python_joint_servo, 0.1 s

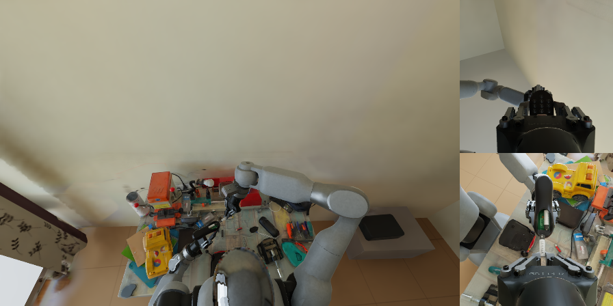R joints 75 67 -93 102 73 -23 -66, 333 24 381, -16 32 -93, 89 45 0, 9. L joints 95 -59 -22 -110 121 40 -60, 306 88 335, 34 -67 66, 89 45 0, 45. Camera -59 24 1286, 66 -4 -75, -7 -100 -1
right.servo_j([1.305, 1.174, -1.616, 1.778, 1.277, -0.395, -1.148])
right.gripper.move(0.009)
left.servo_j([1.662, -1.034, -0.384, -1.913, 2.104, 0.698, -1.042])
left.gripper.move(0.045)

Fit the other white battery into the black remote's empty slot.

right.servo_j([1.308, 1.217, -1.572, 1.778, 1.321, -0.436, -1.122])
right.gripper.move(0.000)
left.gripper.move(0.000)
